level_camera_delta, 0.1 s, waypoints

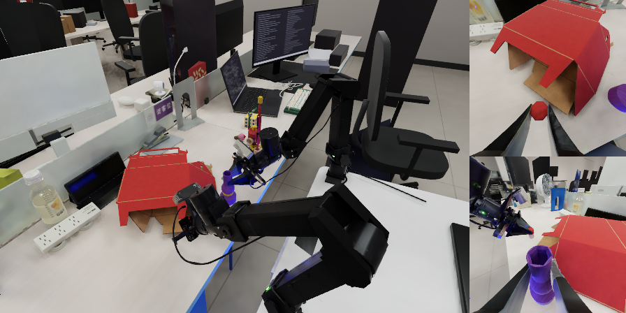R -19 562 645, -83 21 -52, -53 0 85, 29. L -125 603 510, -53 65 55, 73 2 69, 23. Camera 688, 0 59 81, 100 0 0

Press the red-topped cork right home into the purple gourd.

R500500500500499500471 L516488528495523497477
